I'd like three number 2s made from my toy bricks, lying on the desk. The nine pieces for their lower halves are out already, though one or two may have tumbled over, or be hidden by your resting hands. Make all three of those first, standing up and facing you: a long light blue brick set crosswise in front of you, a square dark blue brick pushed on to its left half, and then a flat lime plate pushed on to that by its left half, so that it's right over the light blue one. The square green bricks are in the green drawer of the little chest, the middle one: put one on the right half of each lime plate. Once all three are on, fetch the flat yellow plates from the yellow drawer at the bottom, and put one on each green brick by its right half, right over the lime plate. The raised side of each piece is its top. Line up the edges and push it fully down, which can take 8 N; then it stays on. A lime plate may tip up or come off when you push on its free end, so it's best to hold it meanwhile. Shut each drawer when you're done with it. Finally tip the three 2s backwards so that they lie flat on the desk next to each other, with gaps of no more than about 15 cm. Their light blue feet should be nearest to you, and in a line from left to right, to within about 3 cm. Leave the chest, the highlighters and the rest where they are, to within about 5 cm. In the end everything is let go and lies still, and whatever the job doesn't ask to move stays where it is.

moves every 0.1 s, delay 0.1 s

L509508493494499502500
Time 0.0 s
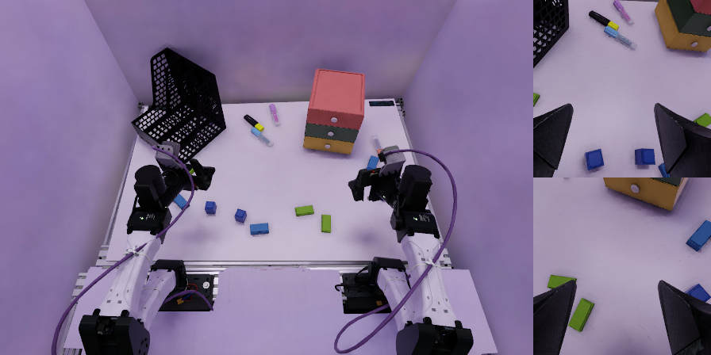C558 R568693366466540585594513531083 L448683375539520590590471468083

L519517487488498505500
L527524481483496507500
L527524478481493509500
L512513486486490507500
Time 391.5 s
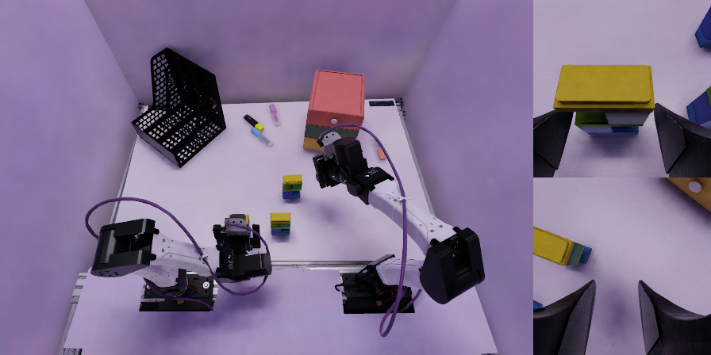C558 R541703378467566567590500544043 L474722344501524597600500499082

hold
hold
L500500500500500500473
L500500500500500500473
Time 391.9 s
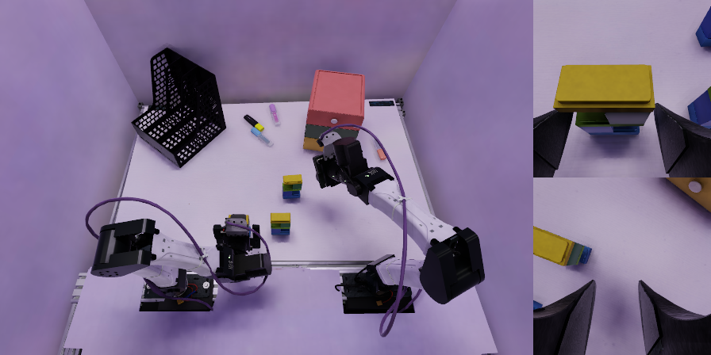C558 R541703378467566567590500544043 L474722344501524597600501499079

L500500500500500500479
L500500499500500500493
L500500499499500500493
L500500500499500500493
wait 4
L500493500
L499486501500500500490
L500479501497500499490
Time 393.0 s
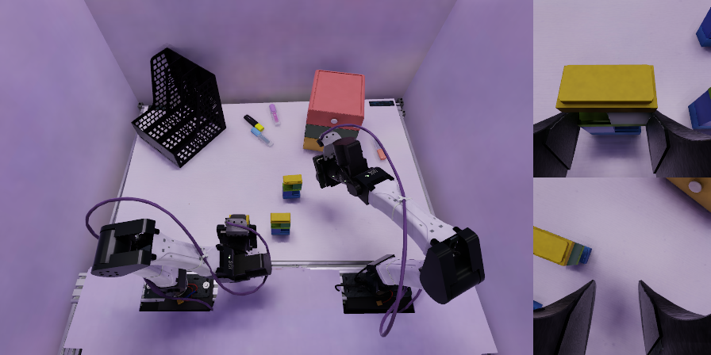C558 R541703378467566567590500544043 L473722344501524597600502499062

L502472501494500498490
L504474502486499497504
L503481502479500498500
L500491501473501500490
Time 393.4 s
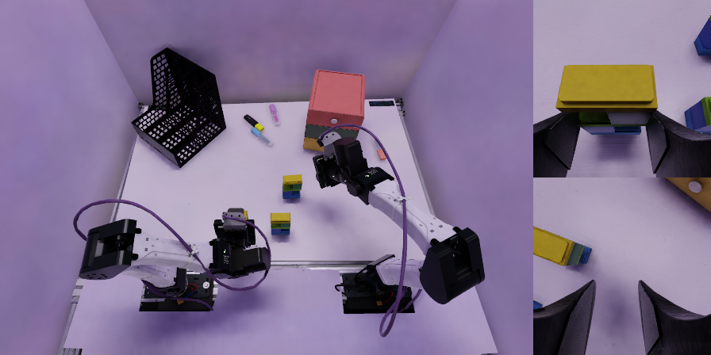C558 R541703378467566567590500544043 L473715345500529596600500500062

L499498500470502501490
L500502499469504501490
L502504499468505500504
L503505499468506498500
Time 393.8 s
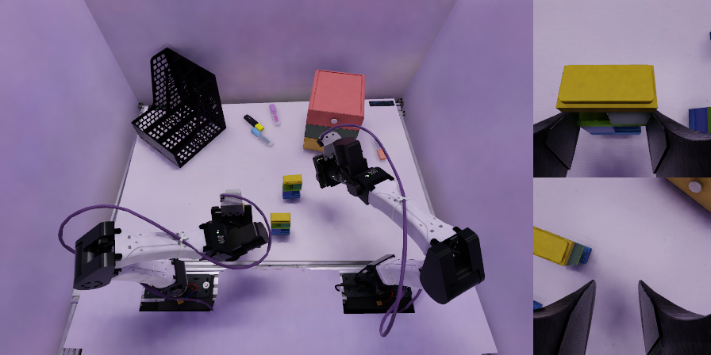C558 R541703378467566567590500544043 L470714347495552586600502505062

L504504499469506496490
L506504499469506495490
L507506500469507495490
L508508501469507496504
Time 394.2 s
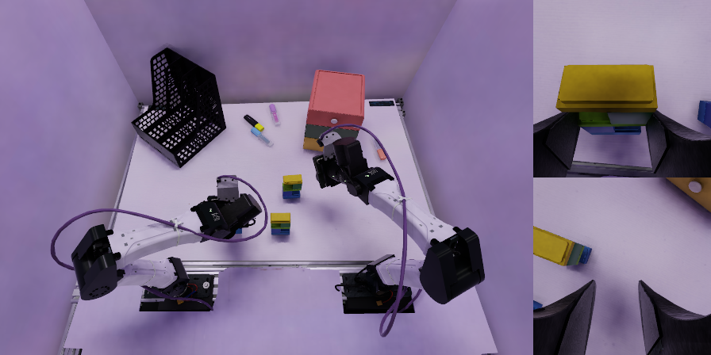C558 R541703378467566567590500544043 L467716349493573568600503507062

L508508501469507495500
L508507501469507494490
L508506501470507493490
L508506501470506492490
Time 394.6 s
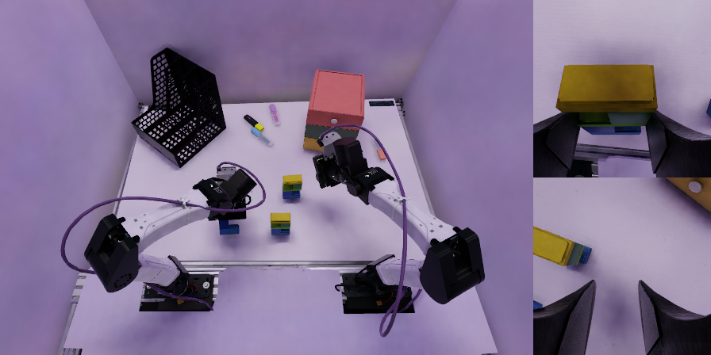C558 R541703378467566567590500544043 L464719351492590544600506507062

L508506501471506492504
L508507501471505492500
L508507500471505492490
L508510499471504492490
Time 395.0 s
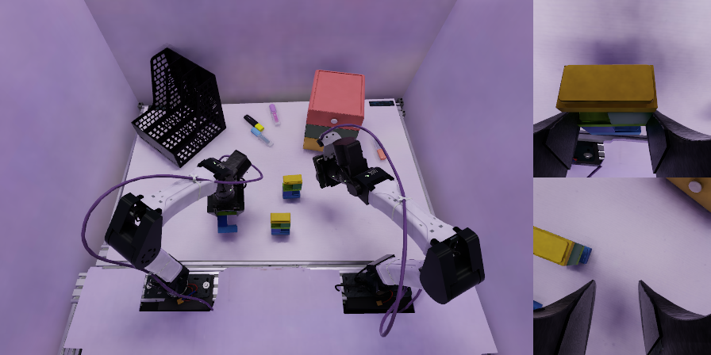C558 R541703378467566567590500544043 L463723353493598517600506506062

L508512497472504492490
L509508495479503492504
L509506494481503492500
L510503495484502492490
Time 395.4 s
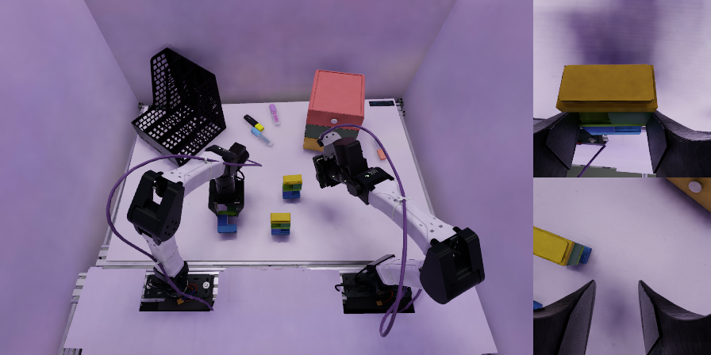C558 R541703378467566567590500544043 L462729354494600493600507504062

L510503498484501492490
L509505498486500493490
L508504496489500494504
L509502496493500494500
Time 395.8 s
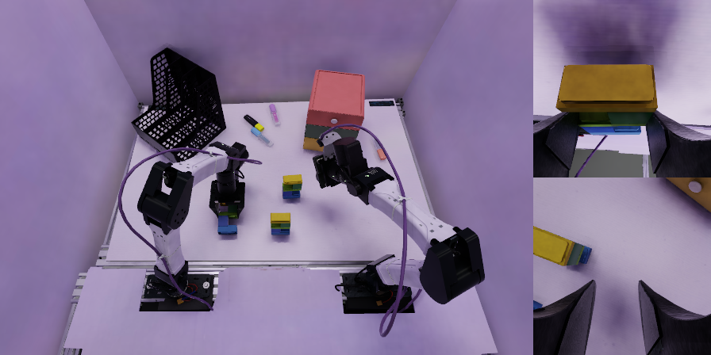C558 R541703378467566567590500544043 L462732354495598481600506502062

L510501498496500493490
L510502499497500493490
L509501499497500494490
L509501499497500494504
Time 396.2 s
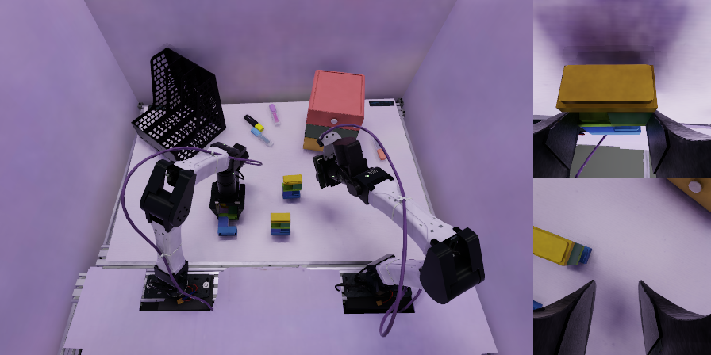C558 R541703378467566567590500544043 L462733354495597478600506502062

L509501499498499494500
L509500500498499494490
L509500499498499494490
L509499499498499494490
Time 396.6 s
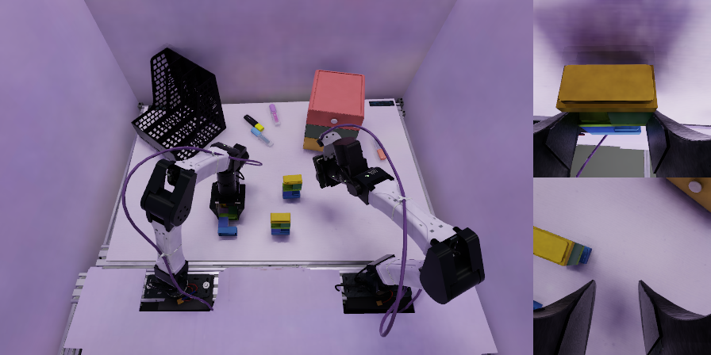C558 R541703378467566567590500544043 L462733354495597478600505501062

L508499499498499495504
L506500500498500496500
L503500501499500497490
L502500502
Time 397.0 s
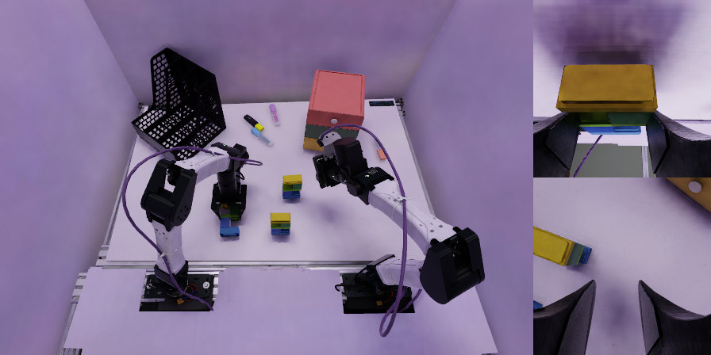C558 R541703378467566567590500544043 L464733353499597475600501502062

L501498502
L501498502501500500504
L501498502
L500498502501500500490
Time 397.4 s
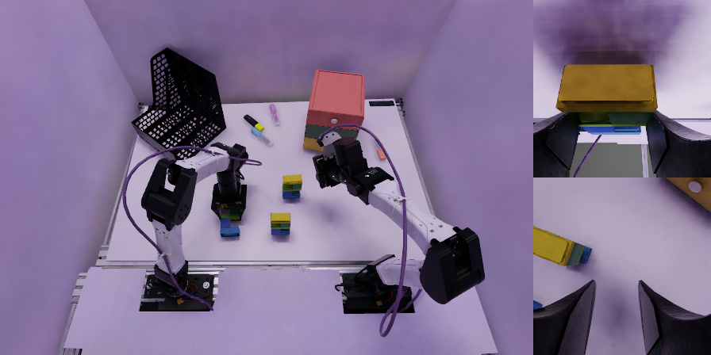C558 R541703378467566567590500544043 L464734353501597475600500502062

hold
hold
L499499500500500501504
L500502500
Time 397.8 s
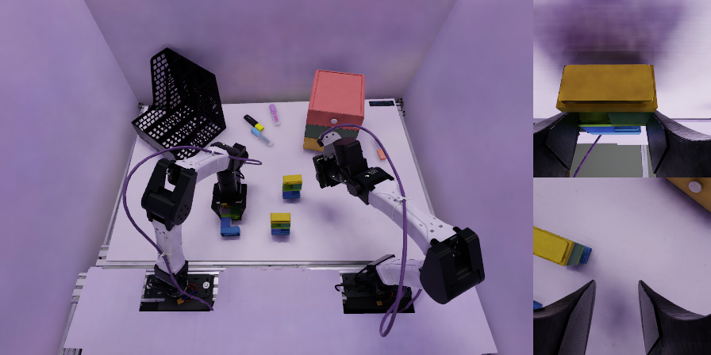C558 R541703378467566567590500544043 L465733353501597475600500502062

L500504500500500501490
L499506499
L499507499
L499507499500500501504
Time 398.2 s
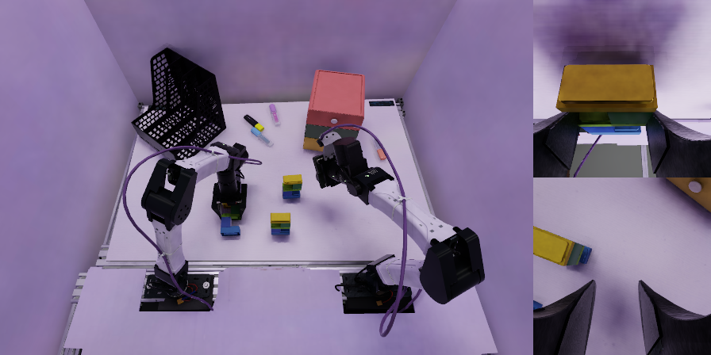C558 R541703378467566567590500544043 L465733354501597476600499502062

L499506498
L498506497499500501514
L498506497499500501513
L498506496499500502511
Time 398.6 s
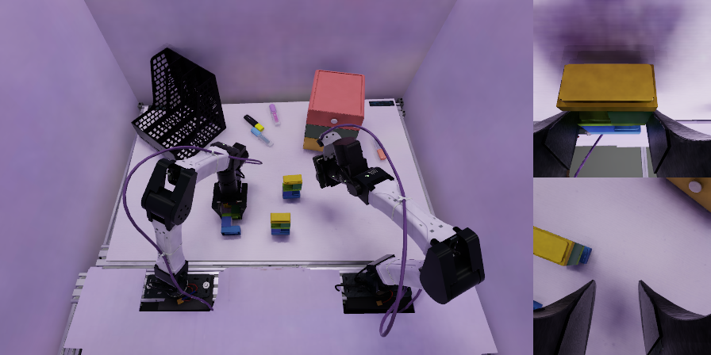C558 R541703378467566567590500544043 L465734354501597477600499502068

L498506496
L498505496
L497504496
L498497497
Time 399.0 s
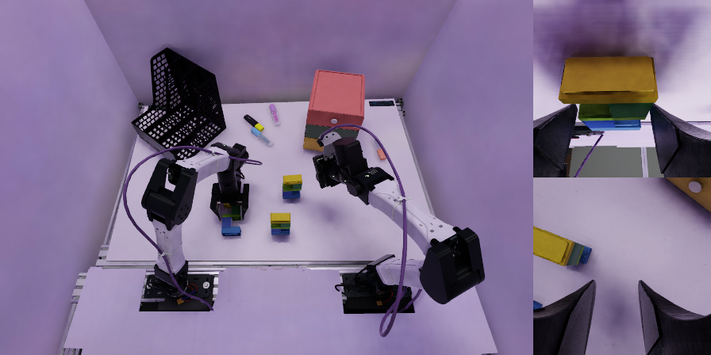C558 R541703378467566567590500544043 L465735354501597476600499502074

L499490499
L499483500
L499476500
L500469501
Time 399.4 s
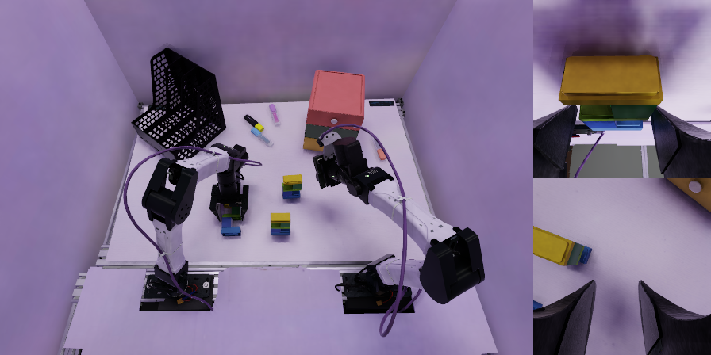C558 R541703378467566567590500544043 L464734353500597474600500502074

L501464503
L502457503506500499500
L502451501510500499500
L505446501518500499500
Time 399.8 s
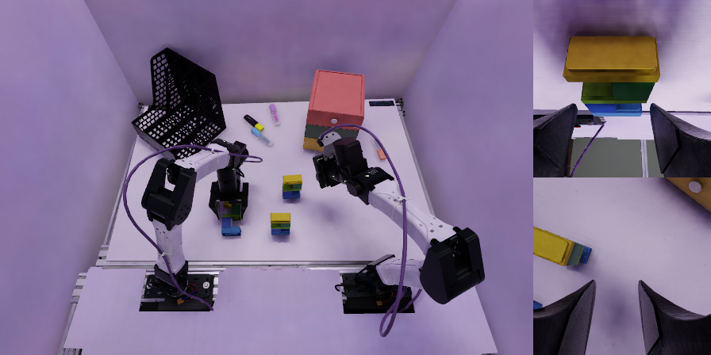C558 R541703378467566567590500544043 L464729353500596474600501502074

L508444501525500499500
L511446502529500500500
L510450501530499500500
L508456502529498501509
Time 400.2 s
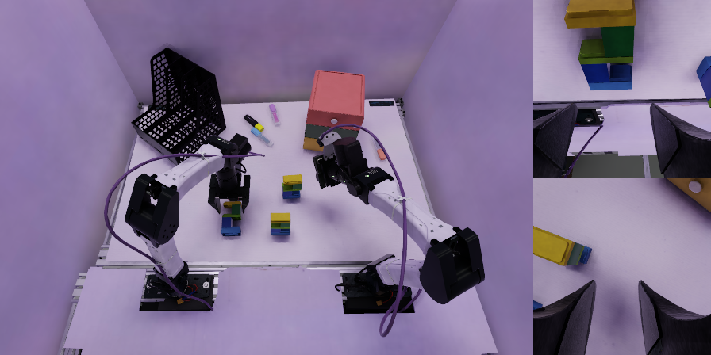C558 R541703378467566567590500544043 L468715353501600494600499499074

L508460503529497501509
L510462503530496501507
L513463504531496501500
L518466505532495500500
